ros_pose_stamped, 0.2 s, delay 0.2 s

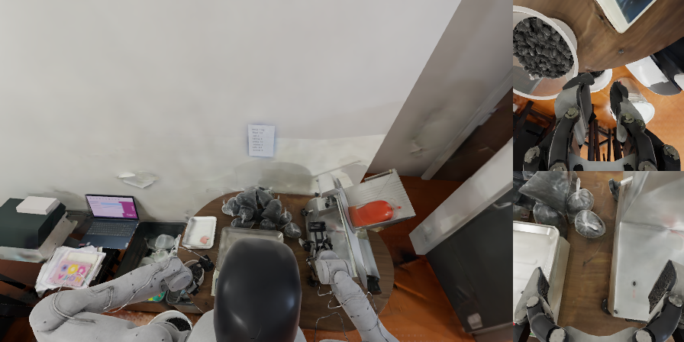R 456 -248 278, 80 11 -58, 15 -99 2, 120. L 243 262 136, 10 -12 -99, -69 -73 2, 18. Camera -42 -8 1214, 69 4 -72, 8 -100 2
right_pose: {position: {x: 0.4561, y: -0.2483, z: 0.2775}, orientation: {x: -0.888, y: -0.069, z: -0.455, w: 0.025}}
right_gripper: {position: 0.1202}
left_pose: {position: {x: 0.2426, y: 0.2617, z: 0.1358}, orientation: {x: 0.927, y: -0.367, z: 0.066, w: 0.036}}
left_gripper: {position: 0.0178}

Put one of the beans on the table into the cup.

left_pose: {position: {x: 0.2114, y: 0.2458, z: 0.0894}, orientation: {x: 0.890, y: -0.445, z: 0.088, w: 0.054}}
left_gripper: {position: 0.0188}
